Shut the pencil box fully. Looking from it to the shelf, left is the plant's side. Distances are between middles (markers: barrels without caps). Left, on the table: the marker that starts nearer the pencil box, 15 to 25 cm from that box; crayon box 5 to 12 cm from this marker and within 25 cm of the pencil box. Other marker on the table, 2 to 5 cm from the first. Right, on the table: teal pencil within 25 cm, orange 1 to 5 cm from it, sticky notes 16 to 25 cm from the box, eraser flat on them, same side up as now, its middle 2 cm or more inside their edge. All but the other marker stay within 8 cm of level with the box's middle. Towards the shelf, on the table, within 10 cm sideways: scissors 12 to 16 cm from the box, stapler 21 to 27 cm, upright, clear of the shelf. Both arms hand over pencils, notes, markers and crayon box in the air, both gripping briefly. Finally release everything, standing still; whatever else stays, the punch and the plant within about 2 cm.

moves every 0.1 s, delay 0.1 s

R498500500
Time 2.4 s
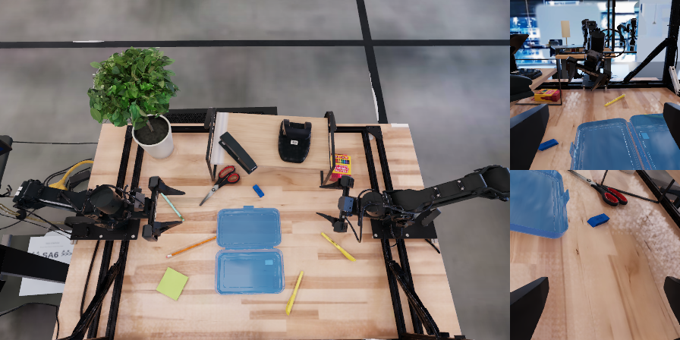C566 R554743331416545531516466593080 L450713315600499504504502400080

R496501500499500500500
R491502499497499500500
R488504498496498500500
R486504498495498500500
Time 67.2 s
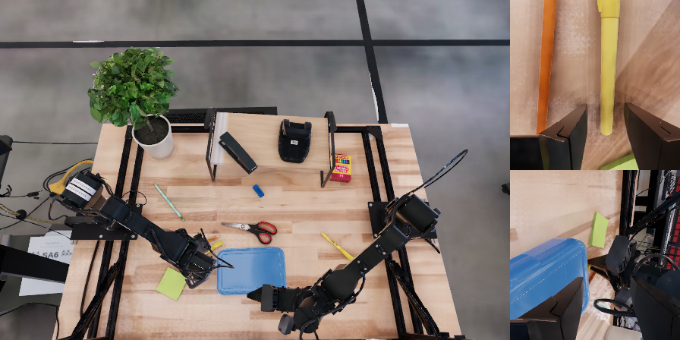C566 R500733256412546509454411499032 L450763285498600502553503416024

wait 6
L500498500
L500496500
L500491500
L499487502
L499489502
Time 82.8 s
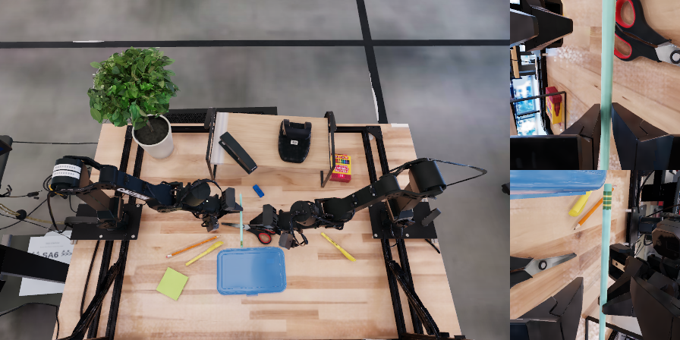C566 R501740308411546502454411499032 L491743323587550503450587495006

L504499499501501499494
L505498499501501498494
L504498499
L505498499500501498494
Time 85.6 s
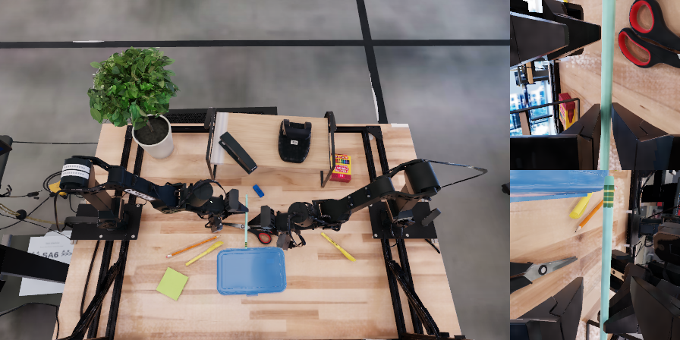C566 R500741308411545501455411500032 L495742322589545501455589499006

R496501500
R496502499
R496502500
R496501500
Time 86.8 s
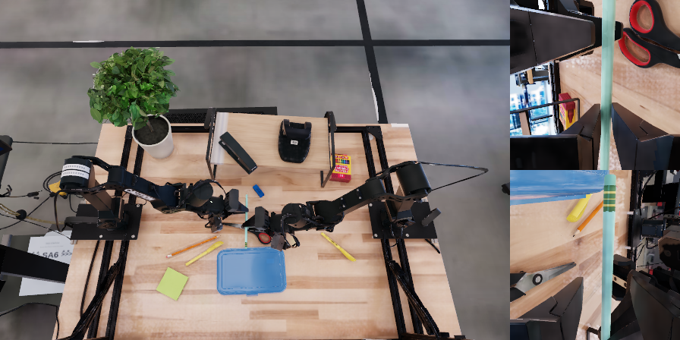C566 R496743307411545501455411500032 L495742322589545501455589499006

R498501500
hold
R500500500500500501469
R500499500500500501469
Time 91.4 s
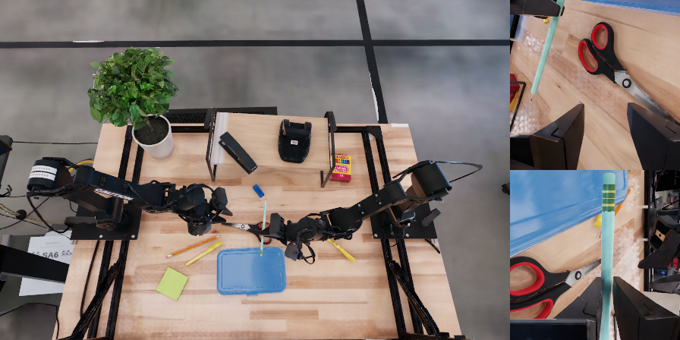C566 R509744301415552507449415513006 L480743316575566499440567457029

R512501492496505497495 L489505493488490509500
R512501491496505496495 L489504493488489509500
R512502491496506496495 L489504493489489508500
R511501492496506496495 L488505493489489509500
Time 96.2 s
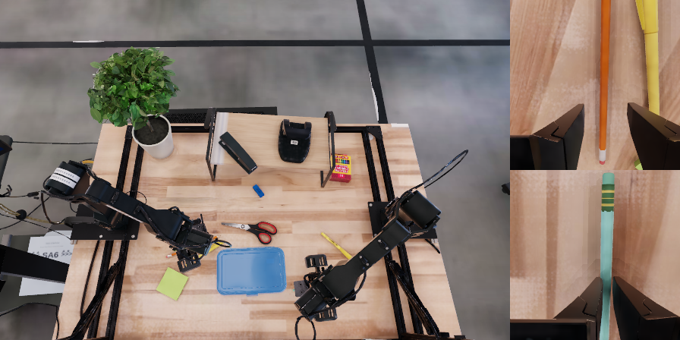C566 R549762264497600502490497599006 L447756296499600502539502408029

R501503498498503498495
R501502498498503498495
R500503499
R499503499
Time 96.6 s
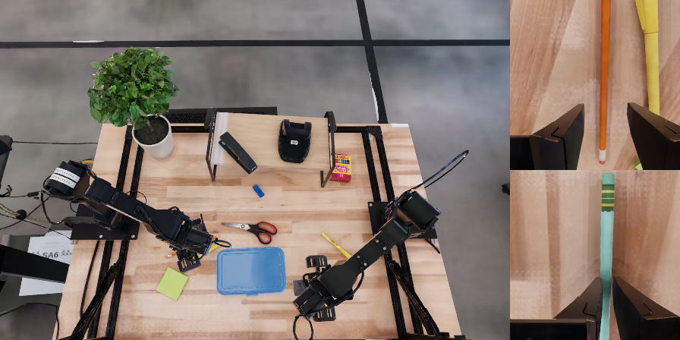C566 R549763264500600500494500600006 L447756296499600502539502408029

R500504500
R500504500
R500504500
R499503499
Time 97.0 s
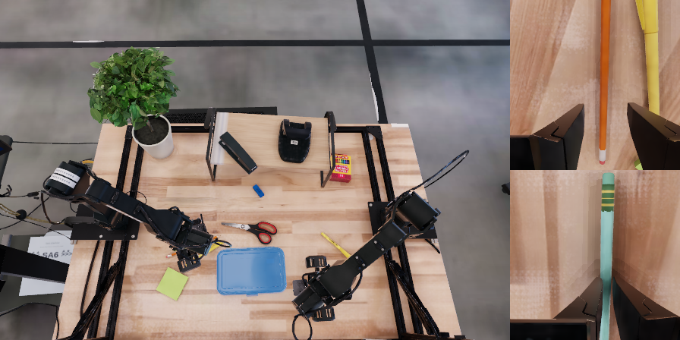C566 R549765264500600499494501600006 L447756296499600502539502408029

R500503500
hold
hold
R500500500500500500518
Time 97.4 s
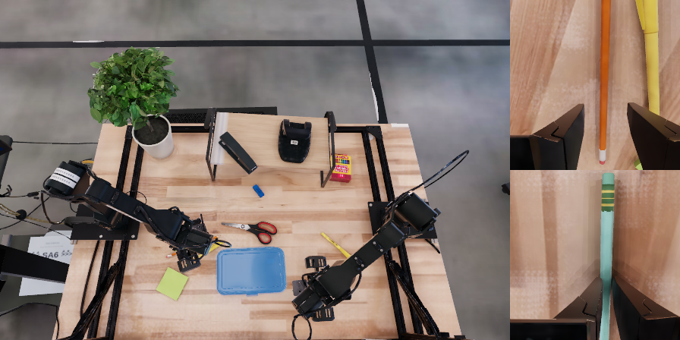C566 R549766264500600499494501600006 L447756296499600502539502408029

R501500500500500500518
R500500500500500500514
hold
hold
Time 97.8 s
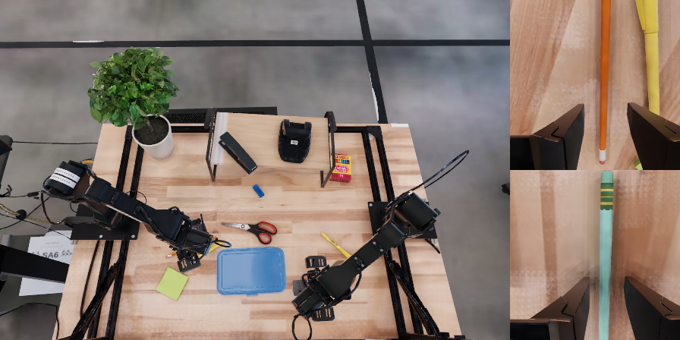C566 R549766264500600499494501600023 L447756296499600502539502408029

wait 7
R501498500 L499502500
R500496500 L499503500
R499491500 L498509499
R499488501502499500500 L497513499
R498488501 L498512499
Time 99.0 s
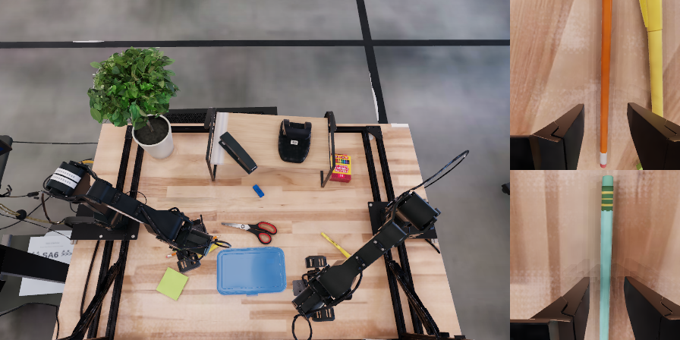C566 R549764263500600500494500600023 L447758296499600502538502408029

R496489501503496502500 L499511500
R493490502504494504500 L500511500
R490491504505492506500 L500509499
R489491504506490507500 L500507500
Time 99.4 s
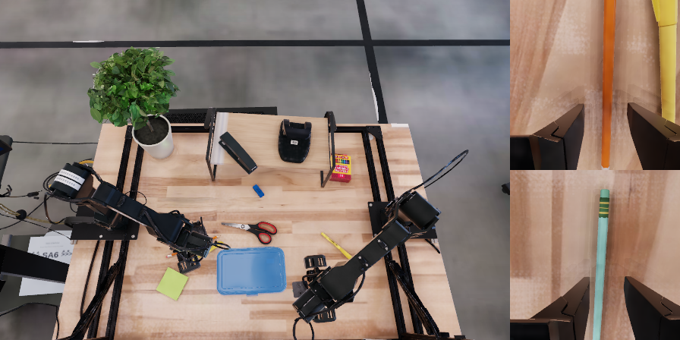C566 R547759264497600504488495599023 L446763296499600502538502408029

R488492504507489507500 L500504500
R488491504507489507500 L500502500
R490493504505492506500
R492495503504493505500
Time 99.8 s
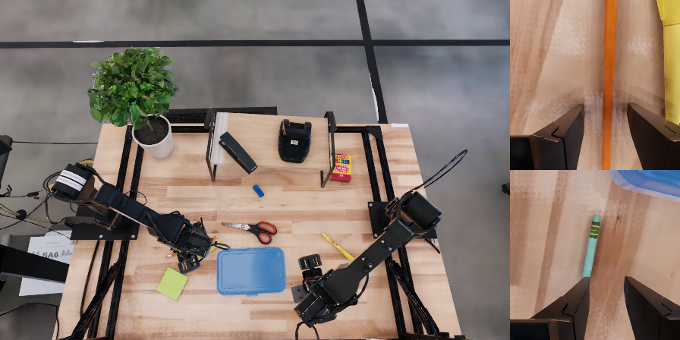C566 R542756266485598513474484595023 L446764296499600502538502408029

R491495503505492505500 L500501500500501500471
R489493504506490506500 L500501500500500500471
R488492504507489507500 L500501500500500500482
R487492504507489508500 L499501500501500500495
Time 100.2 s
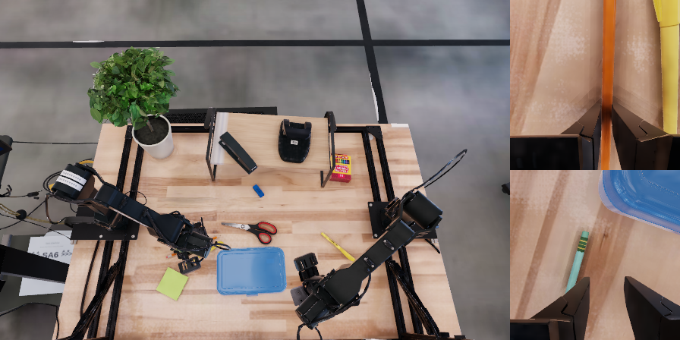C566 R539754267477596517465476591023 L447764296499600501538501408006

R487492505507489508500 L499501500501500500495
R488492505507489507500 L499501501500500500495
R488492504507489507508 L499499500
R488491504507489507508 L498497500
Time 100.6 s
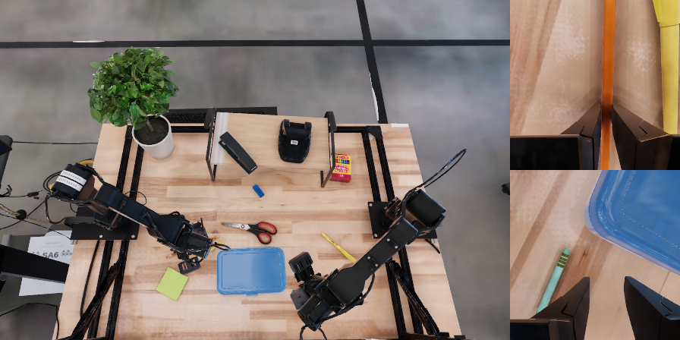C566 R534751268465591521455464582024 L447764296499600502538502408006

R488492504507489507505 L500493501
R488492504506489507500 L504489501501501499495
R488492504506489507500 L507488502502503499495
R488492504507489507500 L508488503503505499495
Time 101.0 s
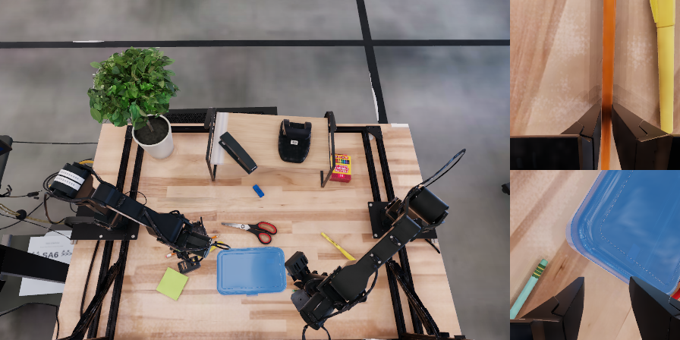C566 R529747270453585522447452570030 L447761296499600502538503407006

R489493505508489507500 L510489502503506497495
R488492504507489508500 L511490502504506497495
R488491504507489508500 L511490502504507497495
R488492504507489507500 L512490502505508496495
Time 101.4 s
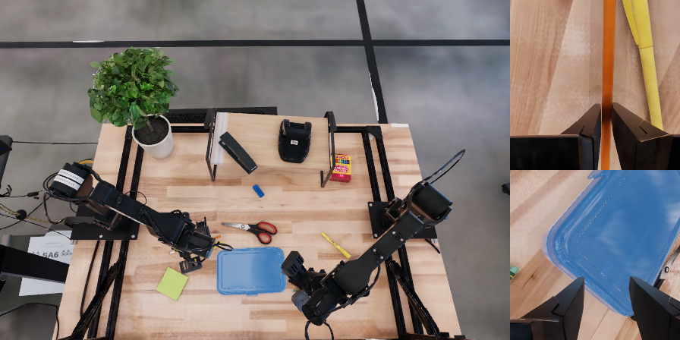C566 R525744271441578522442441556030 L451757297502600507531506405006

R488492504507489507500 L512491502505508496495
R488492504507489507500 L513490501506509496495
R488491504507489507500 L513490501506509496495
R488492504507489507500 L513492500506510496495
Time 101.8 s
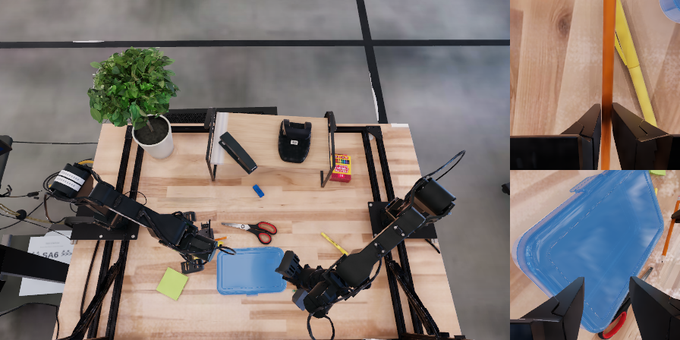C566 R520741272431570519441430541030 L455754298508599514519512403006

R488491504507489507500 L514492500506511495495
R488492504507489507500 L514492500507512495495
R488492503507489508500 L513492499508512495495
R489492503507489507500 L513492499508512495495
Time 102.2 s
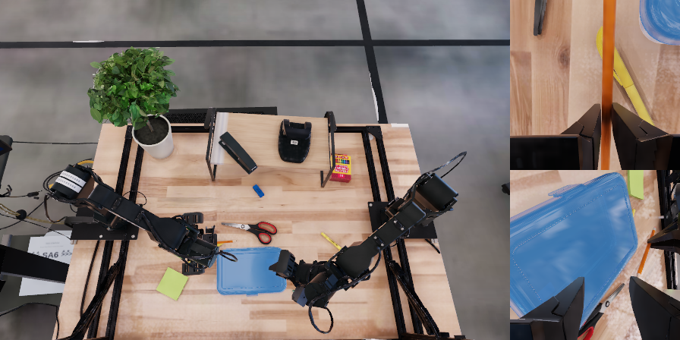C566 R515738274422561514443422525030 L460751297517596521505520402006

R489492503507489507500 L514492499508512494495
R489492503507489507500 L515493499507512494495
R489493504507490507500 L515494498508513494495
R489493504507490507500 L514494498508513495495
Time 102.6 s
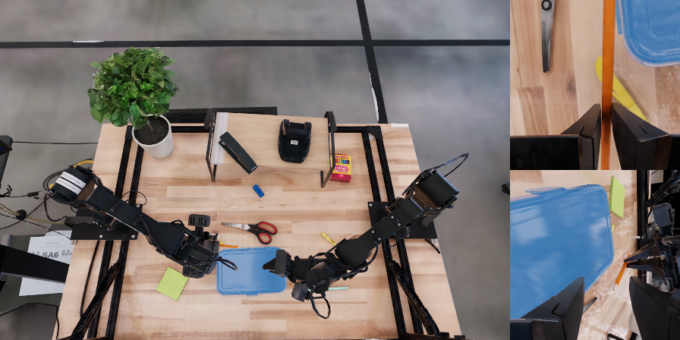C566 R511735275415552507449415509030 L466749297528592527491530405006

R492495503505492505500 L514493497508513494495
R495497501503494503500 L514493497508513494495
R498498501 L514494498509513494495
L514494498509514495495
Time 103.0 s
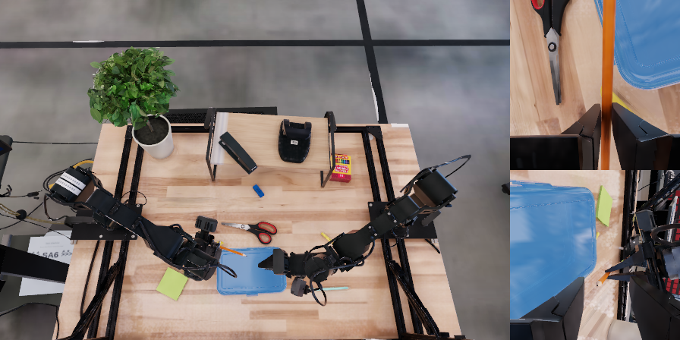C566 R508733276411546500454411499030 L472746295541586531475543414006

L514494498509514494495
L514494498509513494495
L513493497508513494495
L514493497508514495495
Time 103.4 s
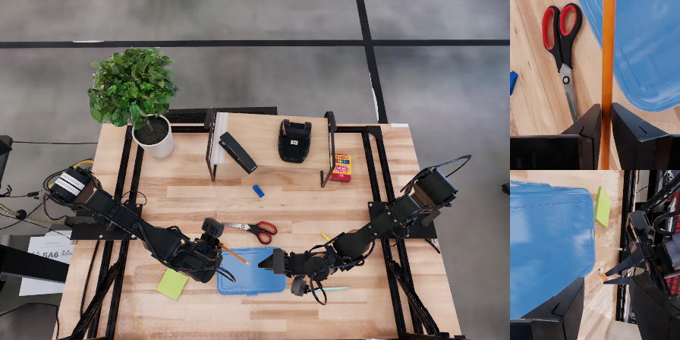C566 R508733276411546500454411499030 L476745295552579532465554424006

L514494498509514495495
L514494498509513494495
L513494497508513494495
L514494498508513494495
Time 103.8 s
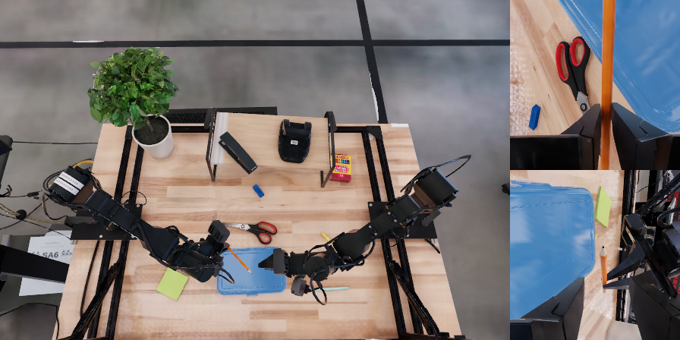C566 R508733276411546500454411499030 L482743294563571529456565438006

L514493498508513495495
L514493497508513494495
L513493497508513494495
L513493498508512495495
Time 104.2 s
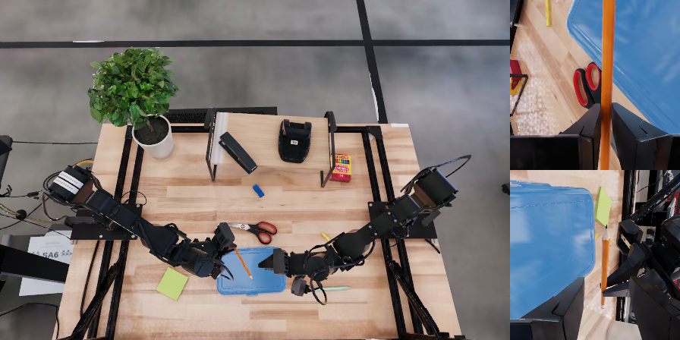C566 R508733276411546500454411499030 L487740293574563524451574454006

L508495498505507497495
L508496499505507497495
L509496498505508496495
L509496498505508497495
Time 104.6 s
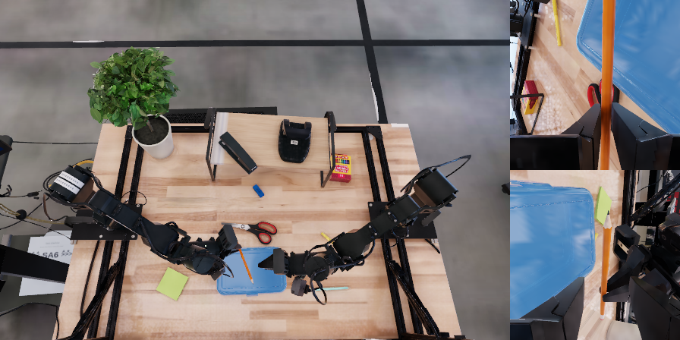C566 R508733276411546500454411499030 L491739292579558520450580466006

L507496498505507497495
L508496499505507497495
L508496499505508497495
L506496499503506498495
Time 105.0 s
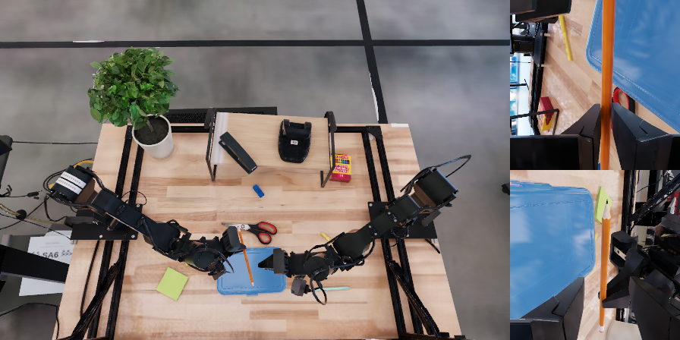C566 R508733276411546500454411499030 L494738291583553515451584477006

L505497499503505498495
L505497500503504498495
L505498499503505498495
L505497499503505498495
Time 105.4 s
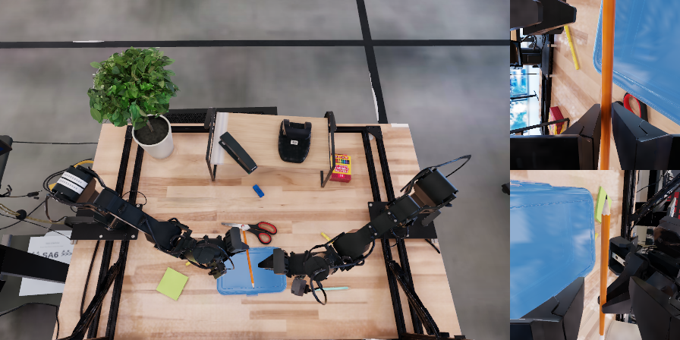C566 R508733276411546500454411499030 L496737291586550511451586484006

L504498499503504498495
L503498500502503498495
L503498500502503498495
L504498500502503499495
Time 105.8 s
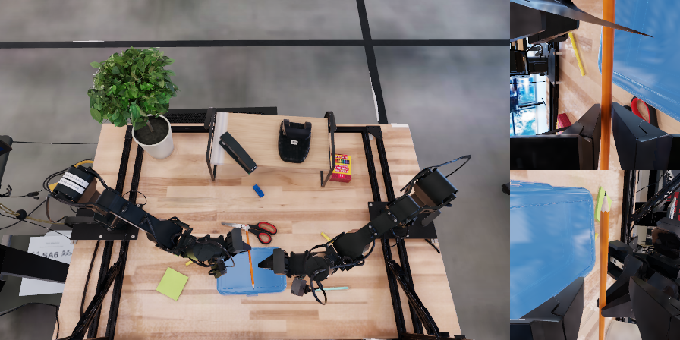C566 R508732276411546500454411499030 L498736291587548508453588489006

L504498499503504499495
L504497499502504498495
L504497499502504498495
L504498499502503498495
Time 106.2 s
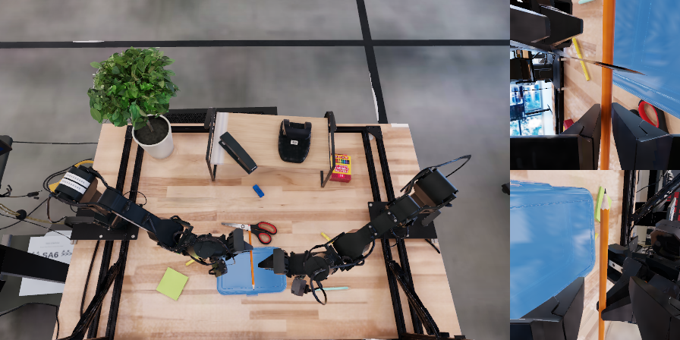C566 R508732276411546500454411499030 L499735291589546505454589494006

L503498499502502499495
L503498499502503499495
L504497500502503498495
L503497500502503498495
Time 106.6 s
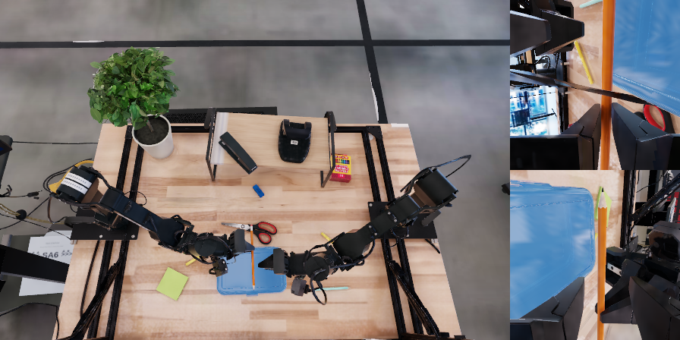C566 R508732276411546500454411499030 L500735291589545503455589498006

L502498499
hold
hold
hold
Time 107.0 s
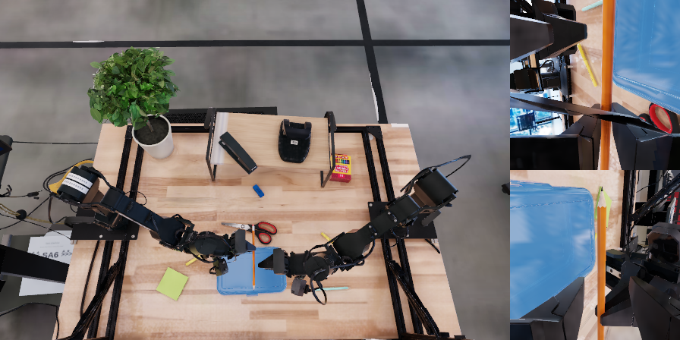C566 R508733276411546500454411499030 L501735291590544502456590500006

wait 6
R499501500
R497503500
R494504499
R492505499
R490505499
R490505499
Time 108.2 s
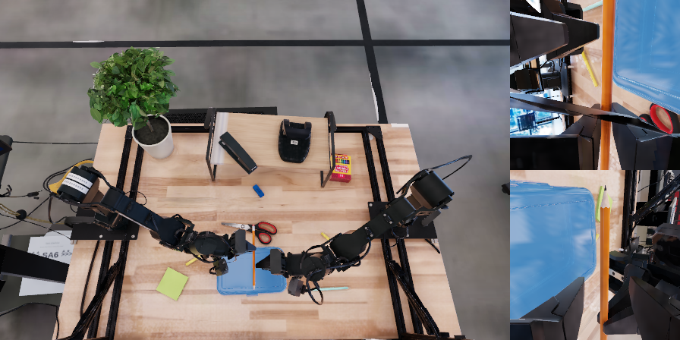C566 R505734276411546500454411499030 L501735290590544502456590500006

R490504500
R491504500
R494503500
R496502500
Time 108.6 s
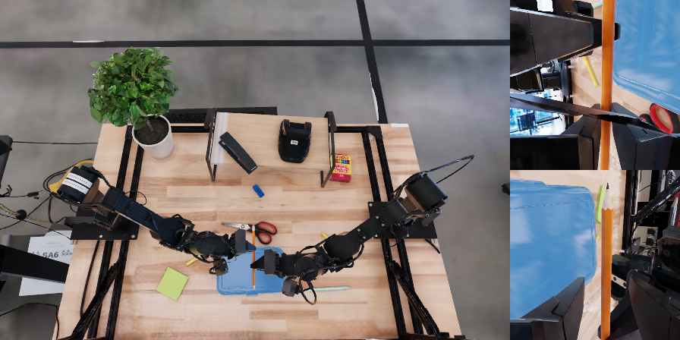C566 R502736276411546500454411499030 L501735290590544502456590500006

hold
hold
R500499499500500501470
R500500499500500501470
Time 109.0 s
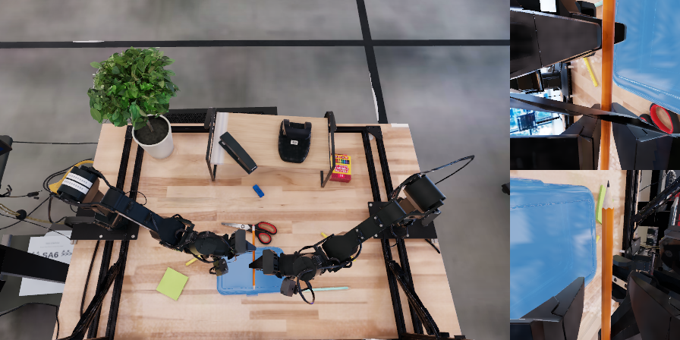C566 R501736276411546500454411499024 L501735290590544502456590500006

R500500500500500500482
R500500501500500500495
R500500500500500500495
R500501500500500500495
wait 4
L500501500500500500525
L500501500500500501525
